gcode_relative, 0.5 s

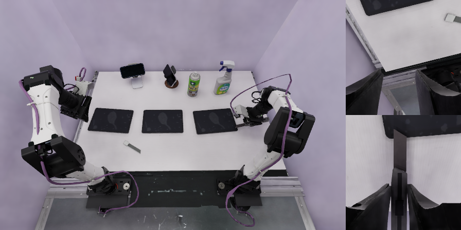R 314 -417 69, 2 23 -97, 100 0 2, 23. L 257 406 231, 24 -8 -97, -29 -96 1, 45. Camera -112 9 857, 52 -1 -86, -1 -100 0

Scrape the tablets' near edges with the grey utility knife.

T1 G91 G1 X-1.0 Y2.3 Z-7.6 A-0.1 B0.3 C-0.2 S0.0
T2 G91 G1 X0.0 Y0.0 Z0.0 A0.0 B0.0 C0.0 S46.5
